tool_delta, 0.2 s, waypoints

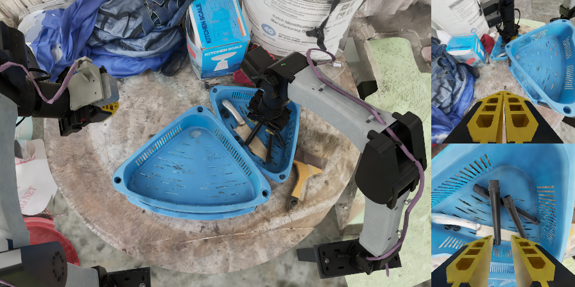R 177 770 316, 2 100 -4, 83 -3 -55, 28. L -155 553 256, 70 67 25, 24 12 -96, 0. Camera 830, 6 95 32, 100 -7 0

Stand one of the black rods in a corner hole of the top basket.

R503493515504497501499 L498500500500500500500
